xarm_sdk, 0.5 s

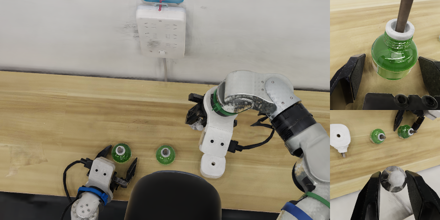R 276 -17 228, -13 38 -91, 3 92 38, 26. L 229 137 9, 86 -29 -42, -31 -95 1, 62. Camera 15 7 1175, 28 4 -96, 14 -99 0
right.set_servo_cartesian([275.8, -17.2, 228.3, 157.3, -7.5, -178.4])
right.set_gripper_position(274)
left.set_servo_cartesian([229.2, 137.2, 8.7, 178.7, -65.0, -17.0])
left.set_gripper_position(651)

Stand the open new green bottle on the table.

right.set_servo_cartesian([275.6, -17.2, 228.3, 157.3, -7.5, -178.4])
right.set_gripper_position(162)
left.set_servo_cartesian([207.8, 144.6, 29.6, 179.7, -65.9, -17.9])
left.set_gripper_position(656)
